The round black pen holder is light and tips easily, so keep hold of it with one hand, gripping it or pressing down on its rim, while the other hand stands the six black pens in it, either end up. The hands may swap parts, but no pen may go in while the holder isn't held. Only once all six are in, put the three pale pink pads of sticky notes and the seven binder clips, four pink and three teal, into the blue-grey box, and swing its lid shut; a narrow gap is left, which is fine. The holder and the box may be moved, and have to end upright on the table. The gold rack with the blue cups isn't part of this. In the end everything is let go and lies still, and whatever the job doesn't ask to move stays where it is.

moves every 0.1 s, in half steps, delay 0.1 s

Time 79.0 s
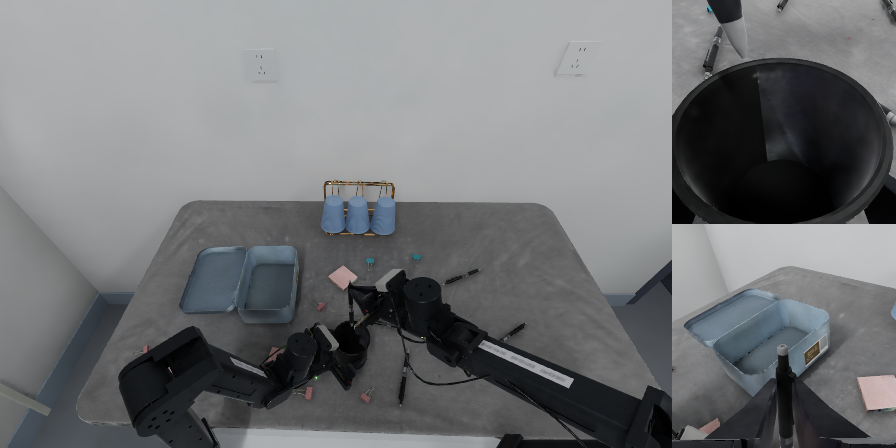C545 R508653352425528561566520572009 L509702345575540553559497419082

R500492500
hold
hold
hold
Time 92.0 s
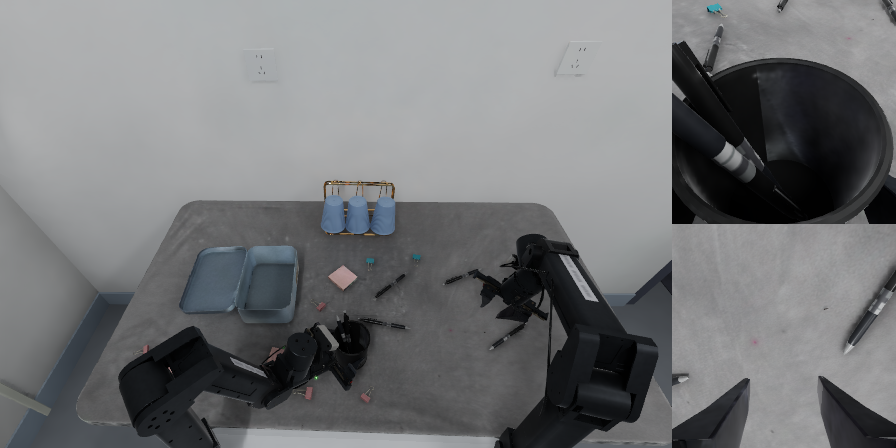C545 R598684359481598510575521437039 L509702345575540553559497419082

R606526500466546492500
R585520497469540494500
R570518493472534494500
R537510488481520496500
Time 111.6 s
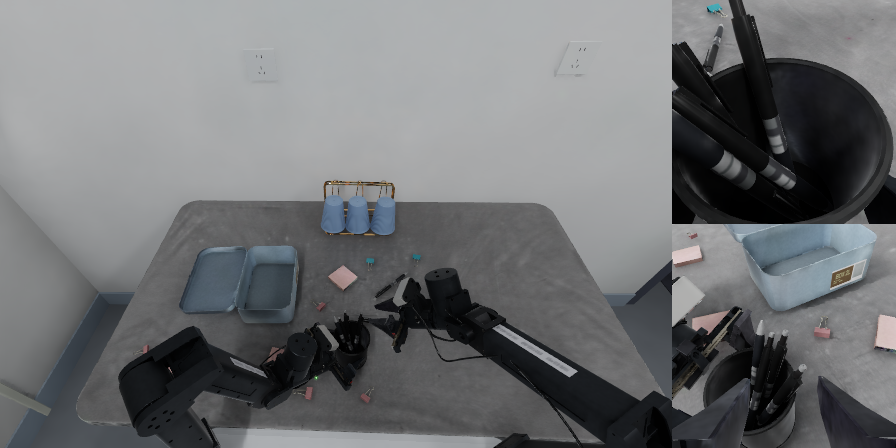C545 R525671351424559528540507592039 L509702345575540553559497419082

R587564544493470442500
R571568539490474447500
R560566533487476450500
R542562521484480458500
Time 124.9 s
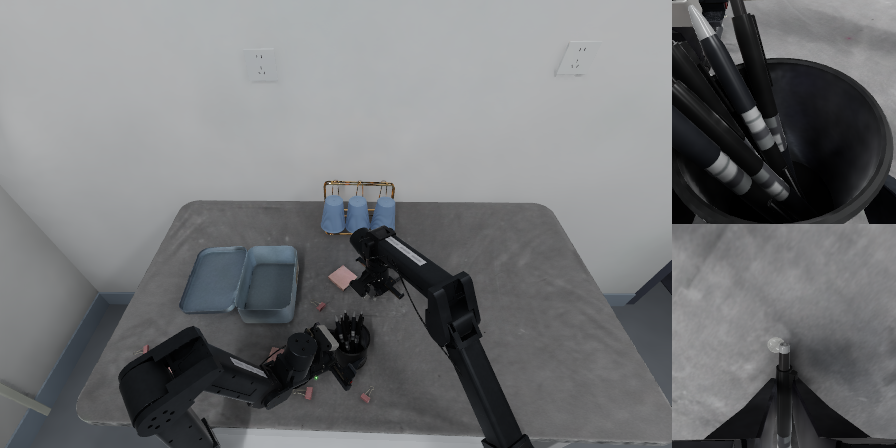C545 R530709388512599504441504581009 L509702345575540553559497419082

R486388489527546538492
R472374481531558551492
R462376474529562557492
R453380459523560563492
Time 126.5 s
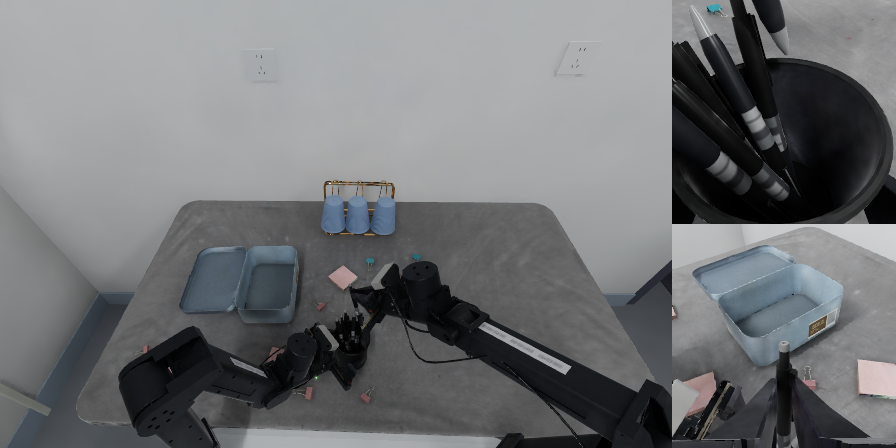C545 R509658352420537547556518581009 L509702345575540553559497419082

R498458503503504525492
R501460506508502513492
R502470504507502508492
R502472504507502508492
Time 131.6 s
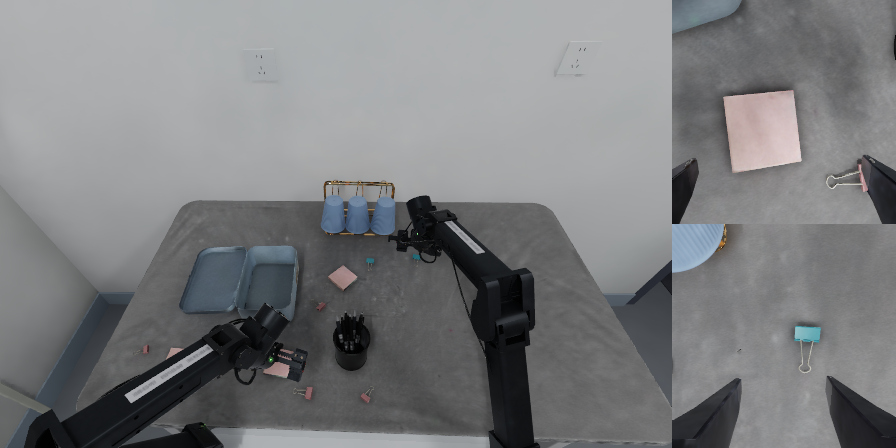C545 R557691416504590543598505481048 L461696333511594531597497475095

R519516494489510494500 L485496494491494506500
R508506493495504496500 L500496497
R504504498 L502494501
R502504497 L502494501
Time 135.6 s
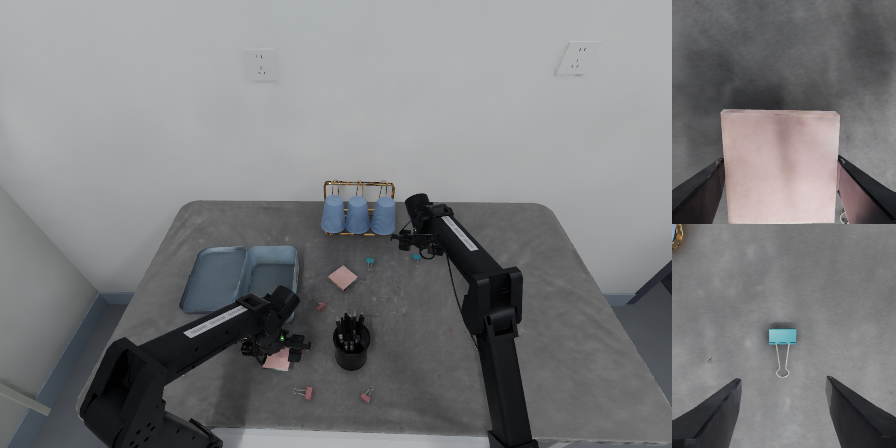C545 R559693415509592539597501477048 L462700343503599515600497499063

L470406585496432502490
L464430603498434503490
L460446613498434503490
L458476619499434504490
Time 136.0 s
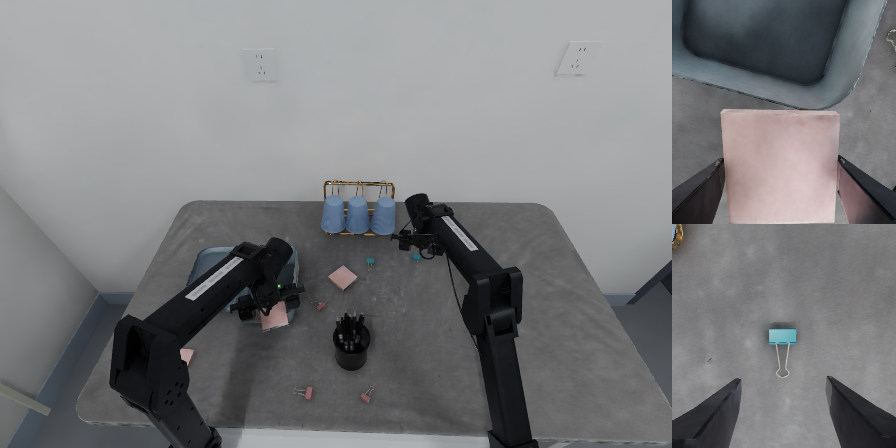C545 R559693415509592539597501477048 L458687363497599513592497539063

L457494620499434504490
L459524614500430503490
L458544609502426504490
L468558576501430506490
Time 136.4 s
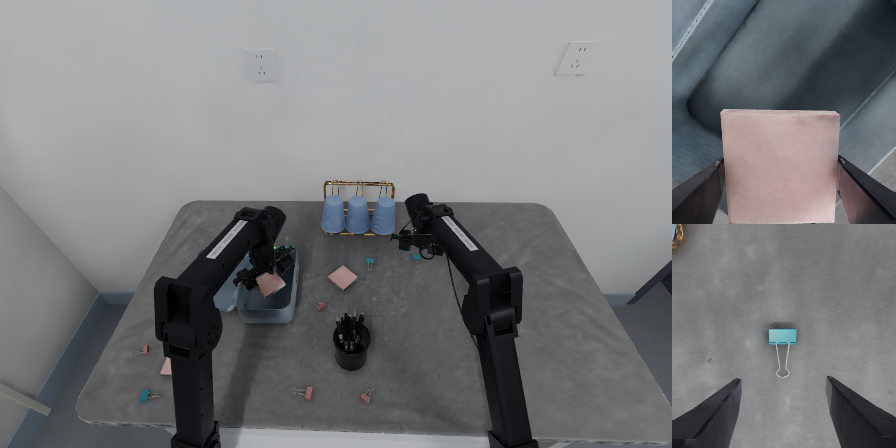C545 R559693415509592539597501477048 L452692387491599510568499574063

L474562548502434504490
L485564524505458504490
L487566518505480504490
L490556510505494504490
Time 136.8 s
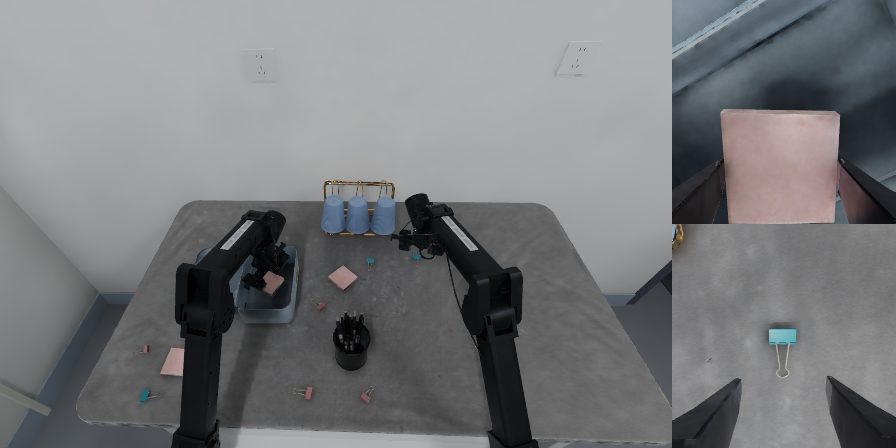C545 R559693415509592539597501477048 L449706392488599506545500589063

L490546507
L490520507502496504514
L491504508502496504514
L492496504502498504511
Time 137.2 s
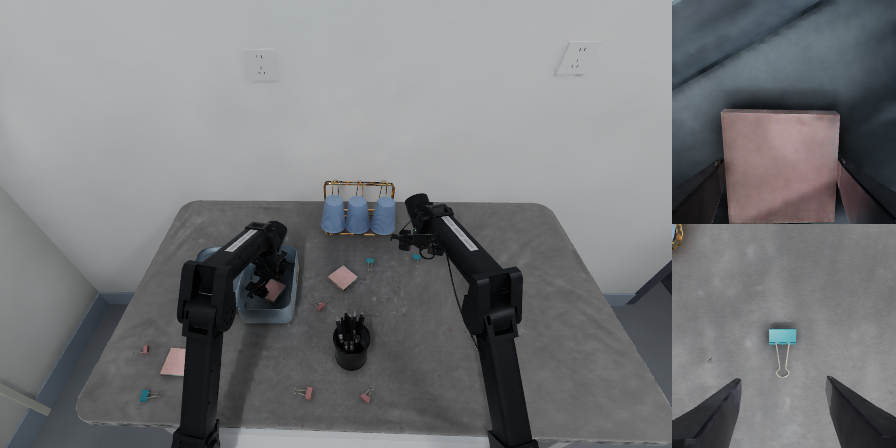C545 R559693415509592539597501477048 L449713392488599506545500589073

L491494506
L490494503
L490494503
L493494502
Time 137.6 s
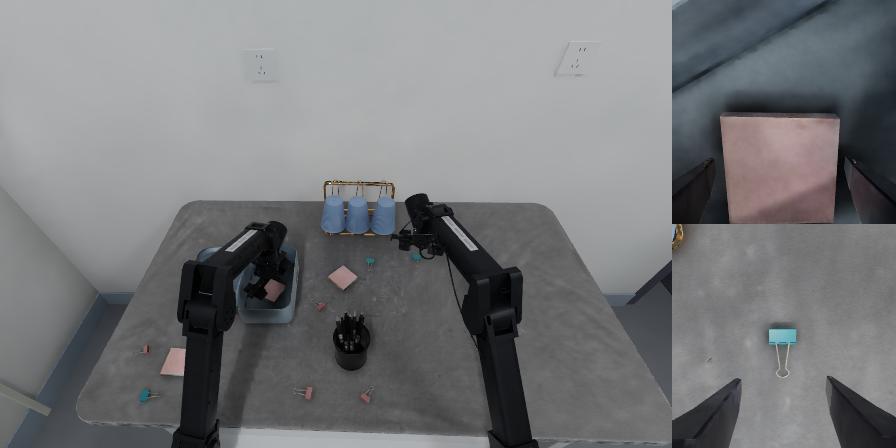C545 R559693415509592539597501477048 L448713392487599507545500589075

L496494502
L499496502
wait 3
L501462498
L504428498
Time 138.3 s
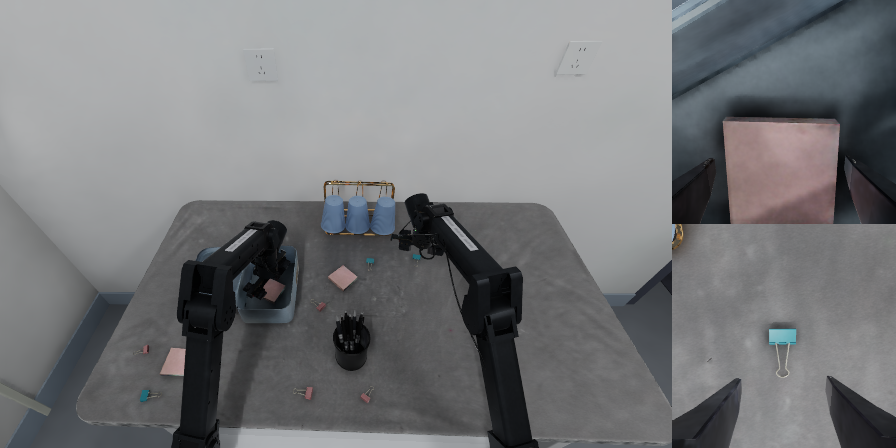C545 R559693415509592539597501477048 L448711393486599507544500590075

L498406489492492501500
L494404478482488504500
L466420442475480503519
L441436413475476503519
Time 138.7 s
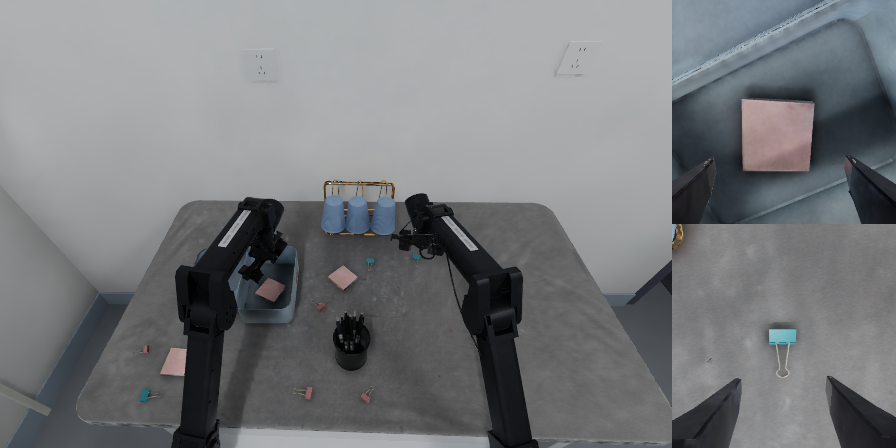C545 R559693415509592539597501477048 L446691391485599502538504592083

L419452401484476501511
L414464398493478500500
L412488401500482497500
L413504406504486495500
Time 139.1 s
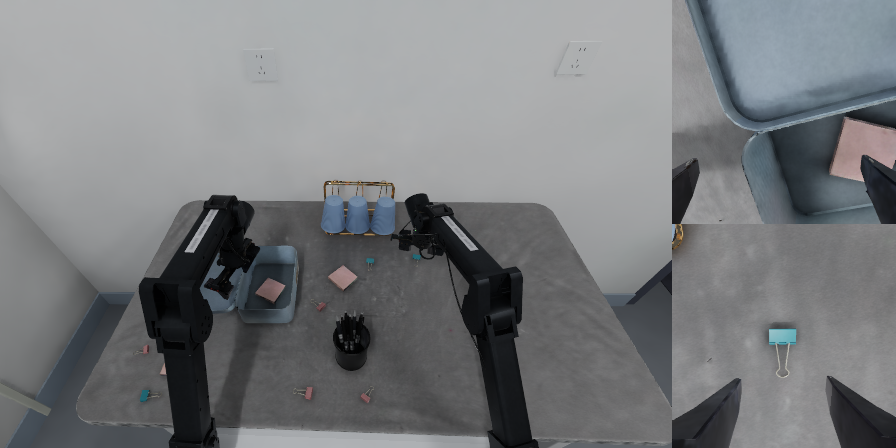C545 R559693415509592539597501477048 L429683371484598493522511597094

L412518411506488495500
L414524412508490496500
L416532416510492497500
L416534419511494498500
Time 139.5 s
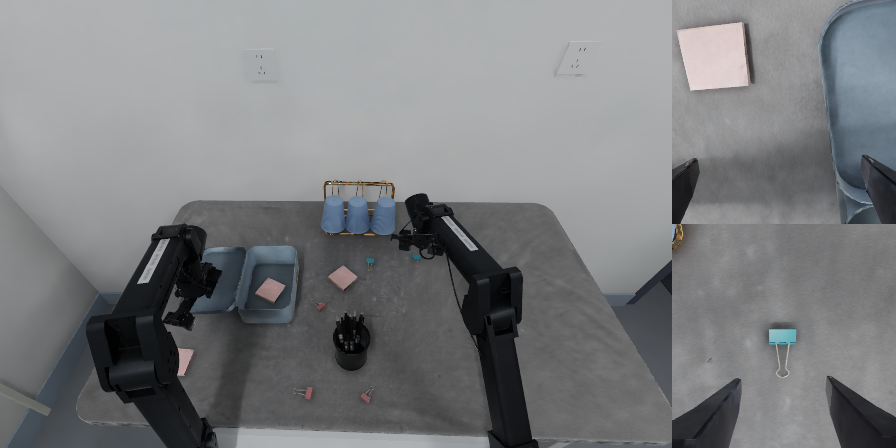C545 R559693415509592539597501477048 L411686352485599495512507599094

L428536430511498498500
L435534440510500500500
L449532454510502500500
L456528462509500502500
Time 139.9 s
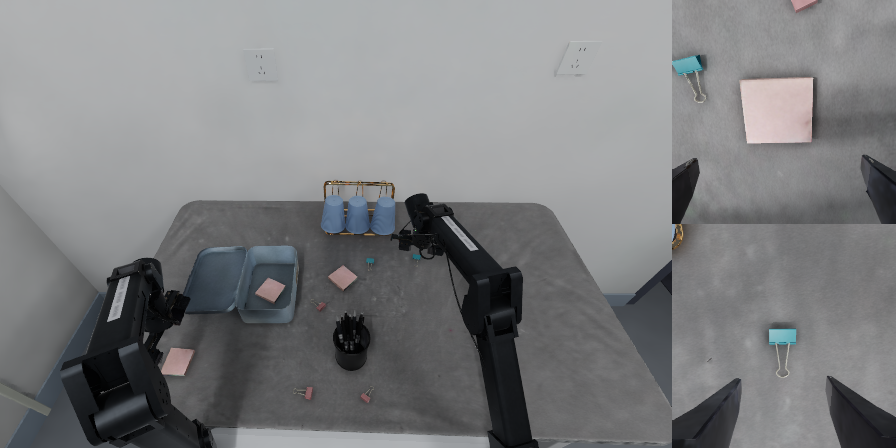C545 R559693415509592539597501477048 L397692338484599499507502600094

L478518483506502499500
L494508498504504498500
L504504505504506498500
L505504504
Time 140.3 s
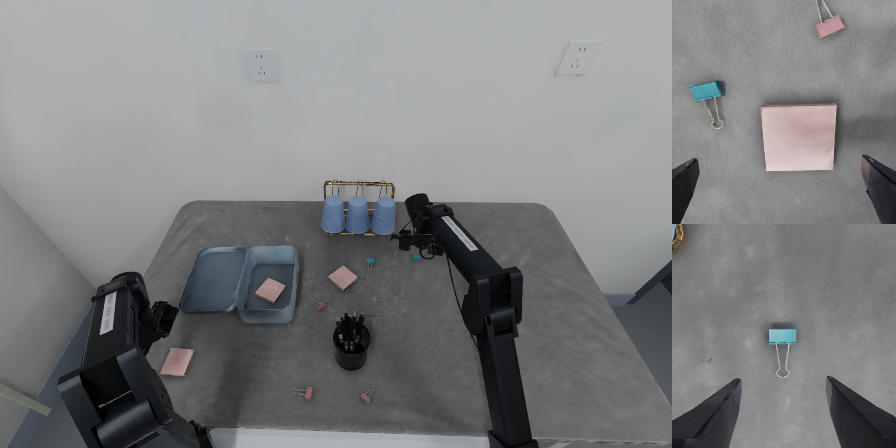C545 R559693415509592539597501477048 L394694335484599501507500600094

L505504504
L505504504
L503502502
hold
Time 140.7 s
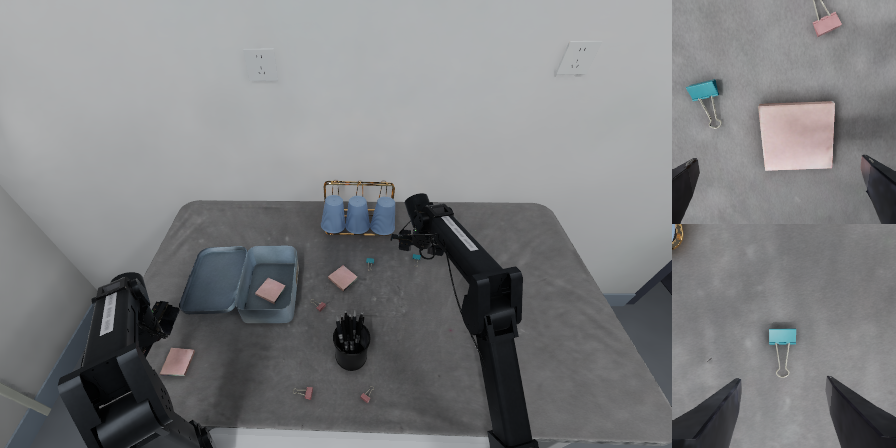C545 R559693415509592539597501477048 L394694336484599502508499600094

hold
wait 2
L507536510
L513570520
L513584520
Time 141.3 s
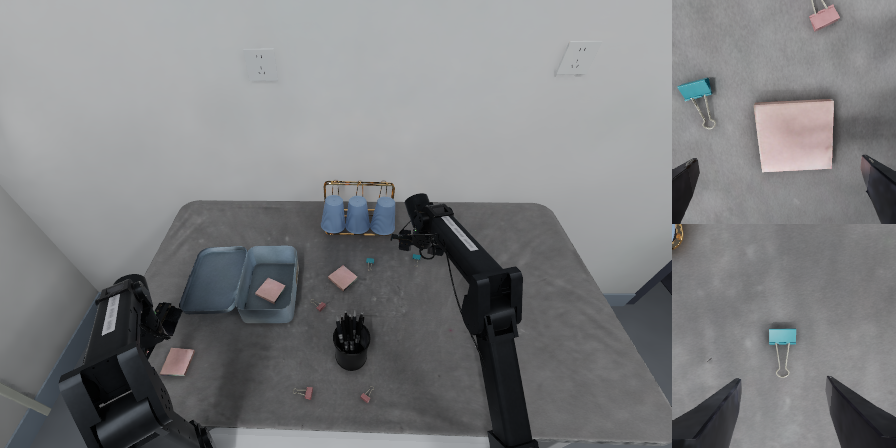C545 R559693415509592539597501477048 L396701337486599502510500600094

L507580518
L503562512
L501548508
L498524506500496503460
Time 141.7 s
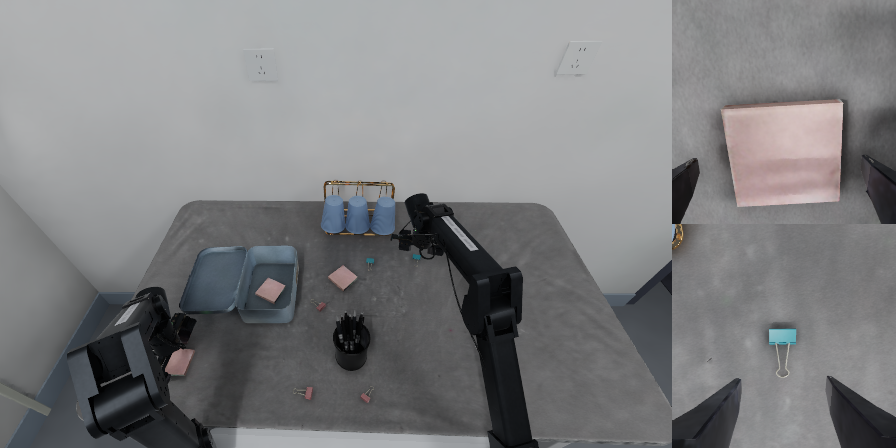C545 R559693415509592539597501477048 L398713338486599503510499600094

L498510503499496502460
L497502500499498502460
L497500498499498502460
L496500499499498502460
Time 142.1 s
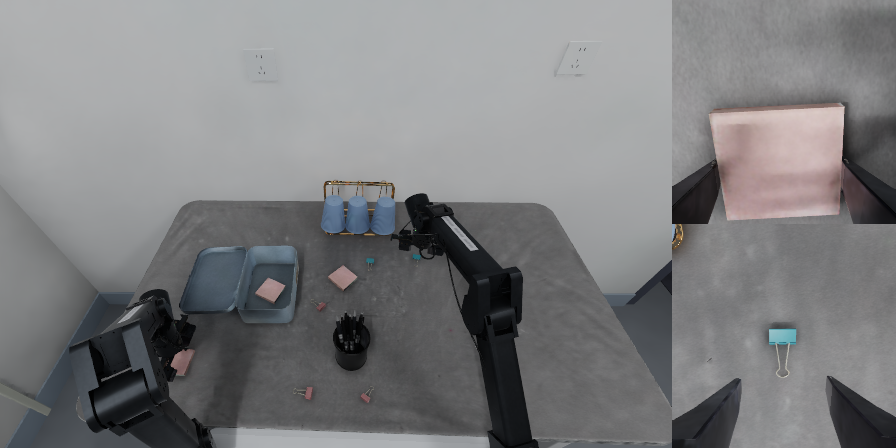C545 R559693415509592539597501477048 L398715339486599503509499600067

L496500499499498502460
hold
hold
hold
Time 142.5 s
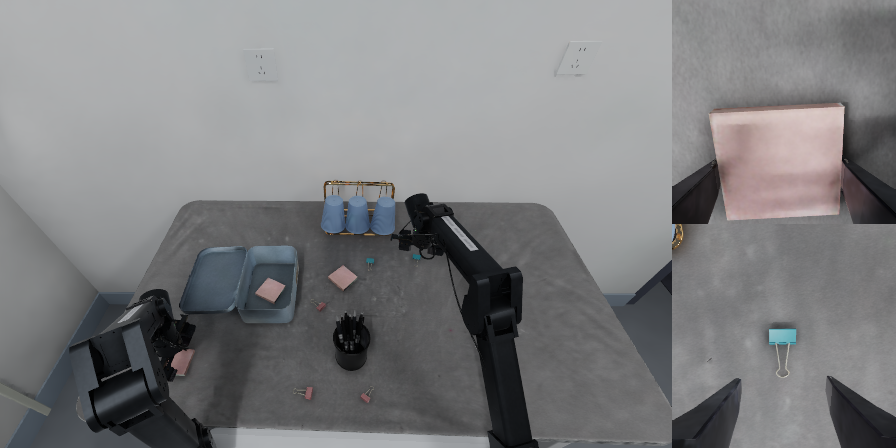C545 R559693415509592539597501477048 L398715339486599503508499600067

L498468499499502502490
L500436500
L534410515502510501490
L564402528503516500490
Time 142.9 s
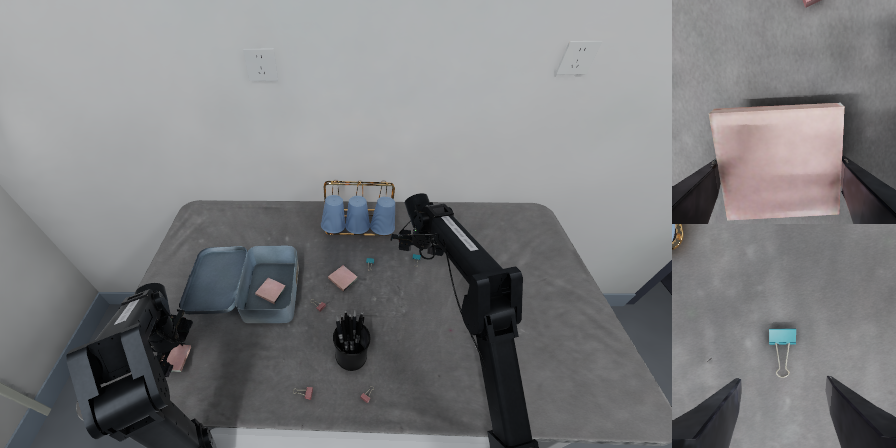C545 R559693415509592539597501477048 L398705340483598503510498599067

L592410547502516497490
L599422558501512496490
L604436568498508496490
L602444574497506498490
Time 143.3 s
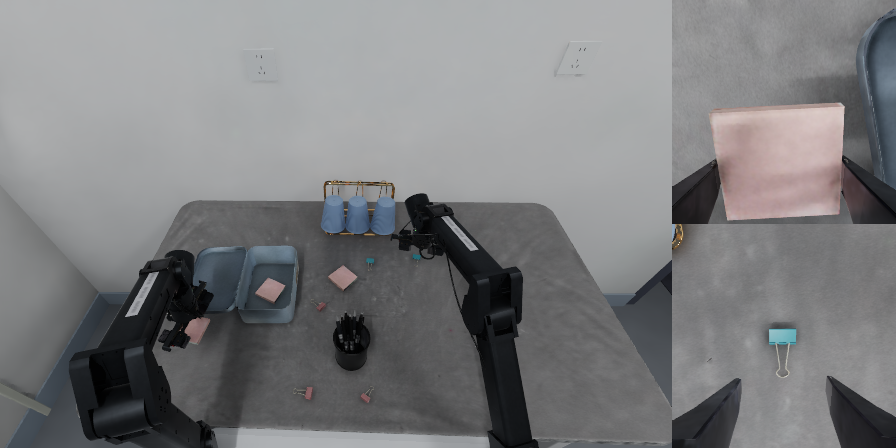C545 R559693415509592539597501477049 L416689353484598507521496598067

L600454583497506498490
L598460586498506499490
L593476593497506498490
L589486598496506499490
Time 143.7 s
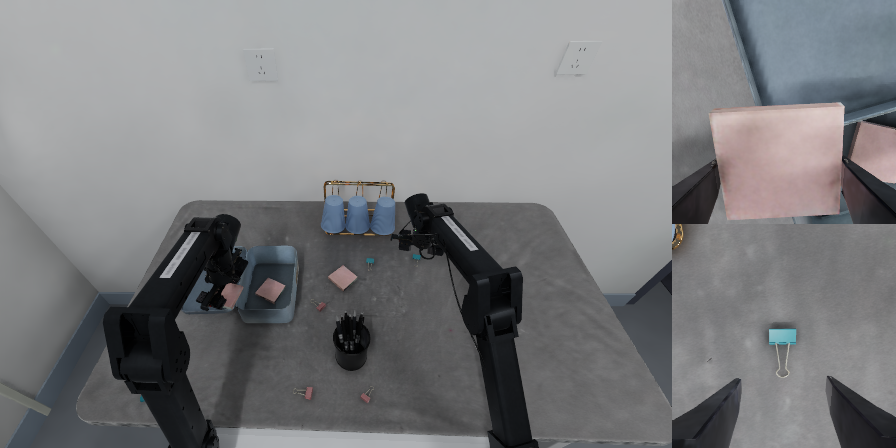C545 R559693415509592539597501477049 L435681373485598508527496596067

L577516591496506499490
L567536581494508501490
L543568560493508500490
L525590539494508501490
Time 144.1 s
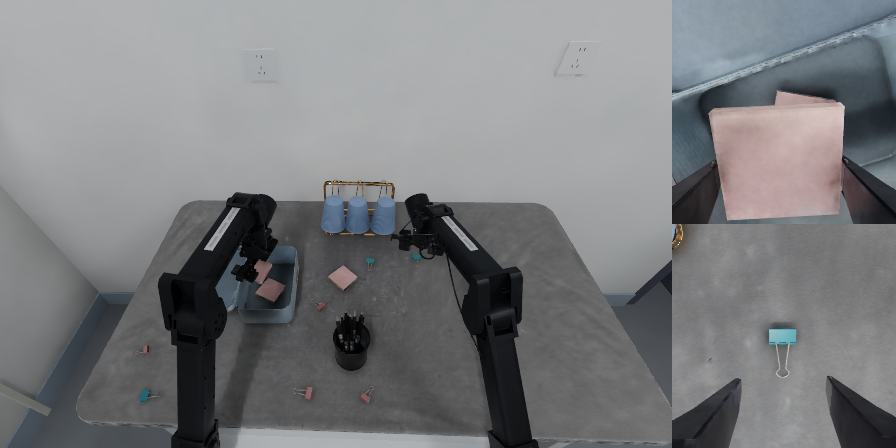C545 R559693415509592539597501477049 L447688390484599506531499595067

L512594521
L506590512
L504572505
L501558506
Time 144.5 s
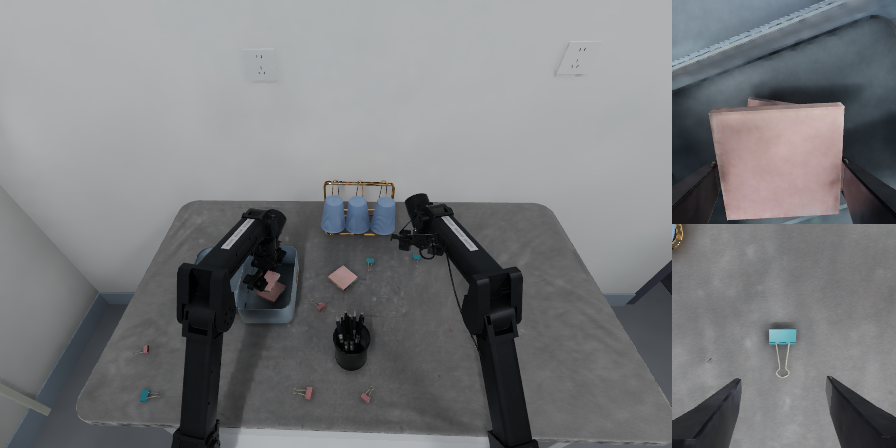C545 R559693415509592539597501477049 L448705392484599505532500595067

L500532503500502497514
L502514501500502497514
L502504497498502499511
L505504496
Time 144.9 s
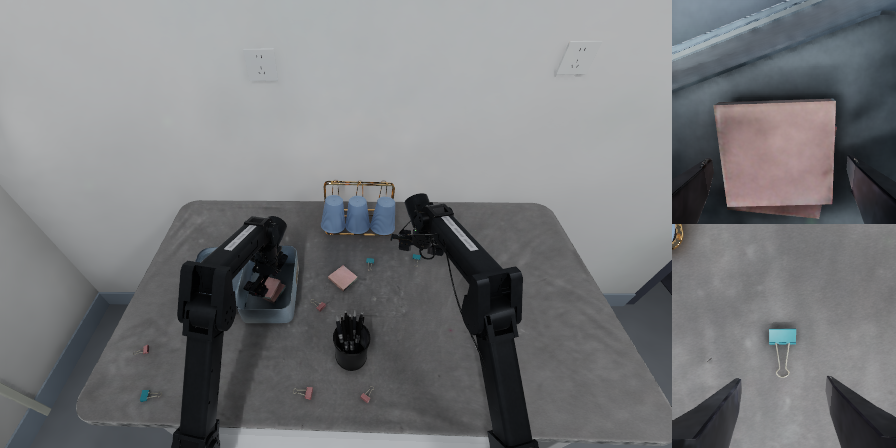C545 R559693415509592539597501477049 L448709393484599506532499595079

L504502495
L504502495
L504502495
L504502495
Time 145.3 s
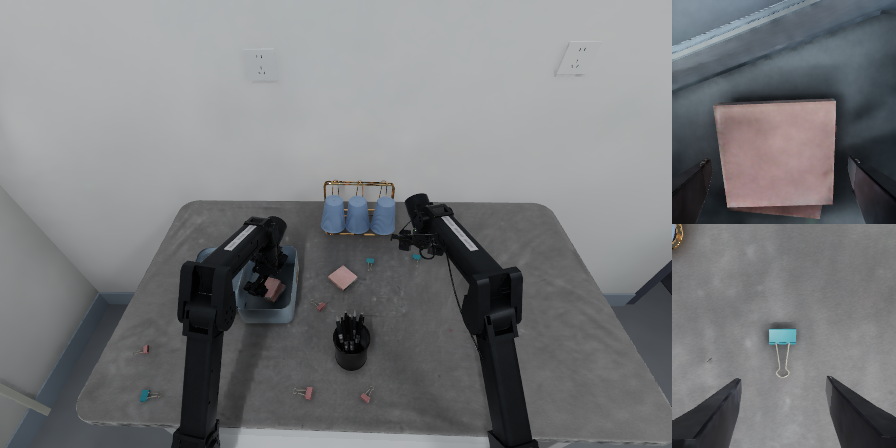C545 R559693415509592539597501477049 L448709393484599506533499595079

L504502498
L502502497
hold
hold
hold
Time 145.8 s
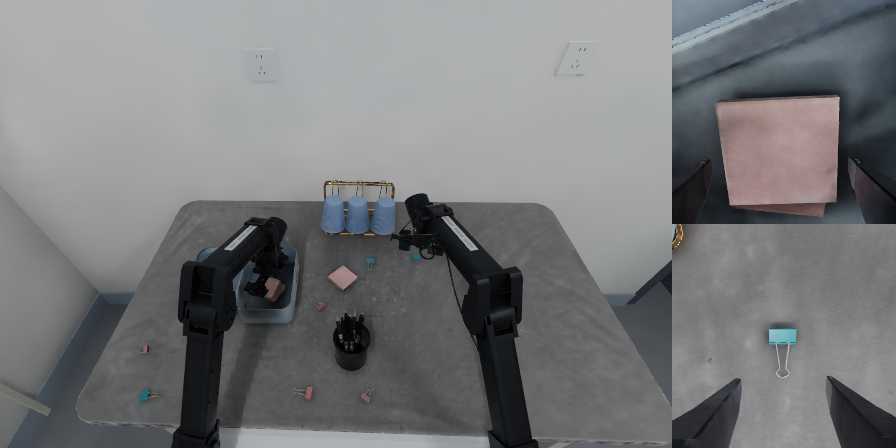C545 R559693415509592539597501477049 L448709392485599505533500594079

hold
L503464500
L504426501
L510416500500524497500
L511428496498546496500
L531442496499574494515
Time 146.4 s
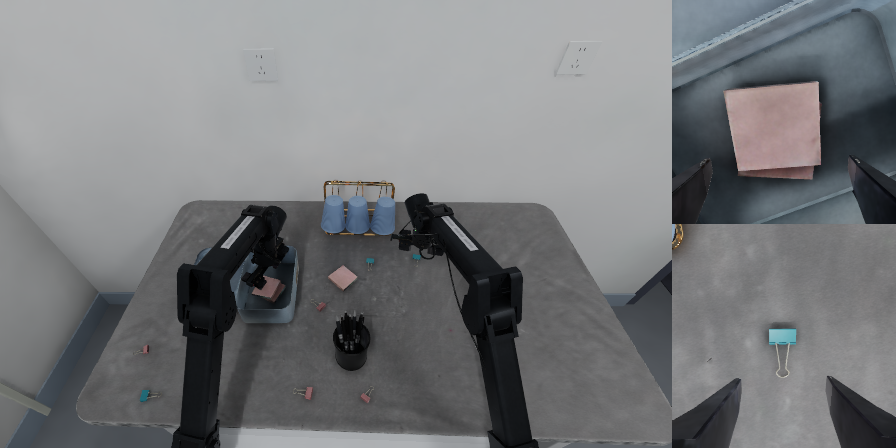C545 R559693415509592539597501477049 L449698393486599507541500591079

L550446500502590494515
L572454504505598494509
L585464504505600494500
L592476507508600496500
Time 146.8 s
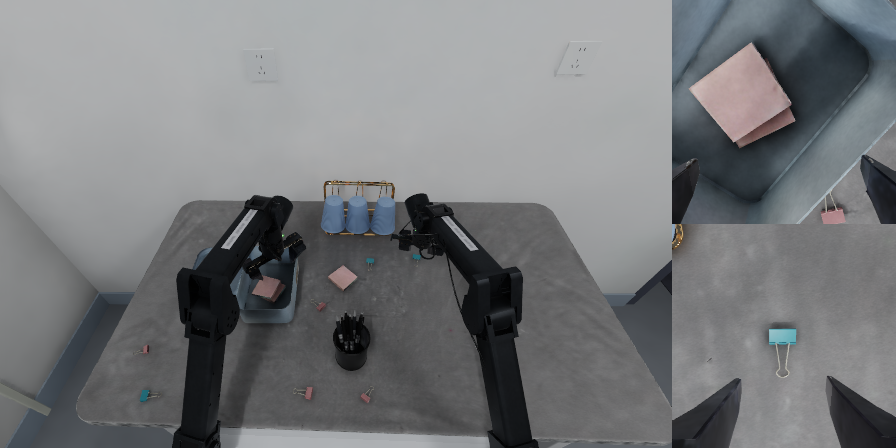C545 R559693415509592539597501477049 L462688393498599513587495550094

L598490509510600497500
L599502515511600498500
L601508519514600498500
L597520524517598498500
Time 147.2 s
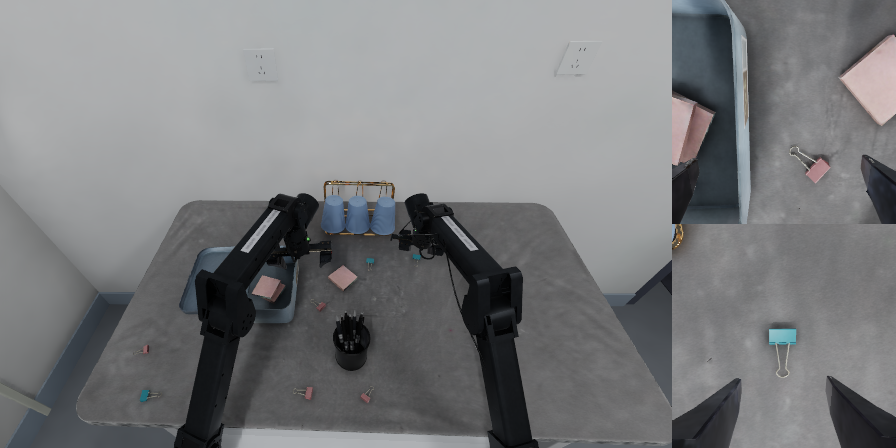C545 R559693415509592539597501477049 L480689394508598516599493488094

L593528526520598497500
L575532530520586497500
L563532530518576496500
L537516521514546495500
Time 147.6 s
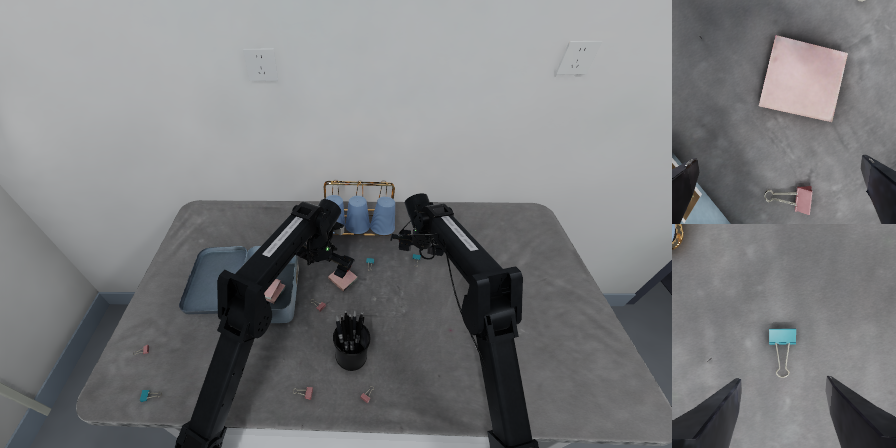C545 R559693415509592539597501477049 L494696398518597516578496438094

L519502512508520496500
L510494507504506495500
L508492506504502495500
L506492505
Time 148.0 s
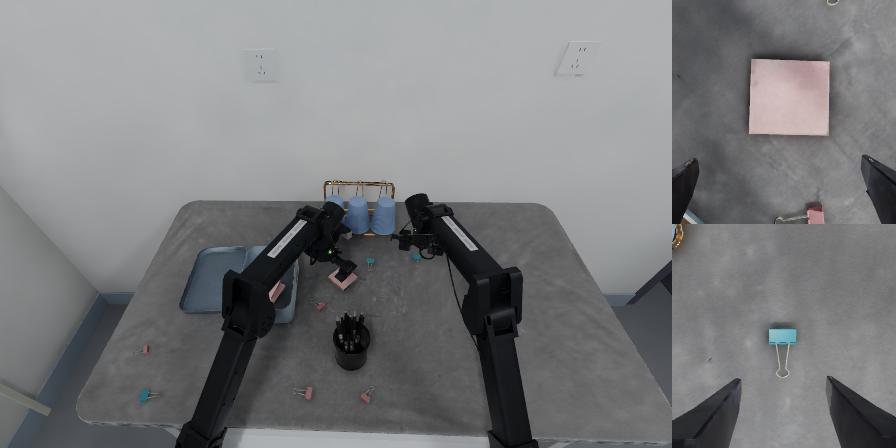C545 R559693415509592539597501477049 L495697399520596517572497431094

L506494505
L505494504
L503494502
L502496501
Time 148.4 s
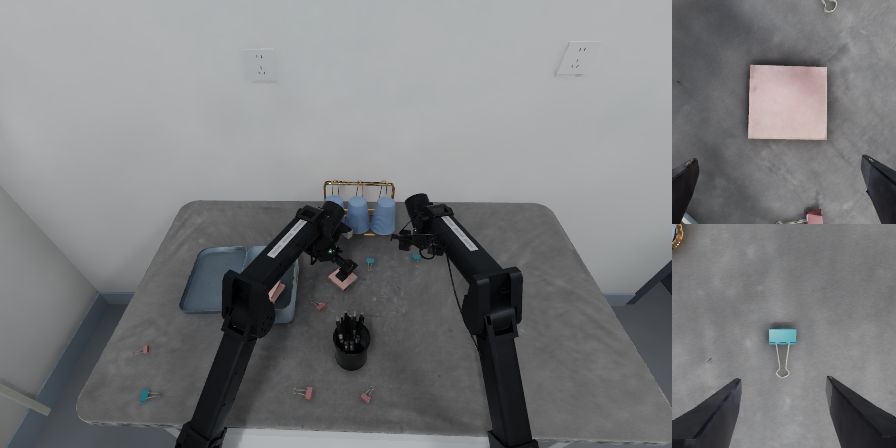C545 R559693415509592539597501477049 L496697399522596517572496431094

hold
hold
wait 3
L512532507500502500500
L526564512500506500500
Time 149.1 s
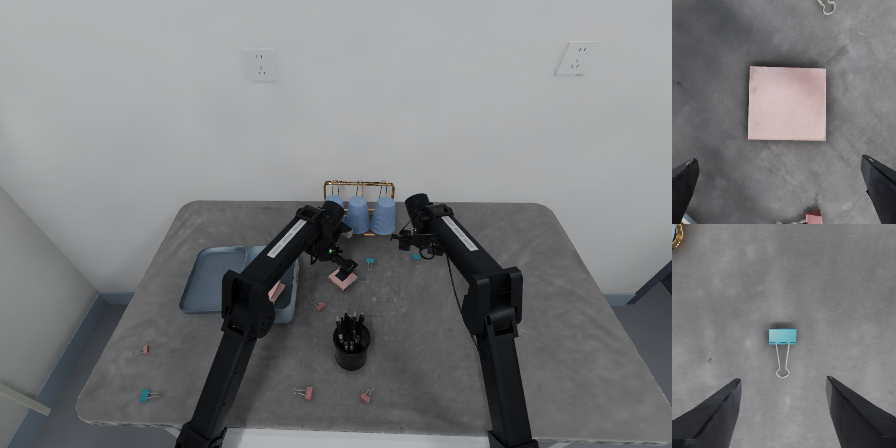C545 R559693415509592539597501477049 L497697400523596519572497430094

L532586514497508500500
L530592513496508502500
L525570514
L519548514
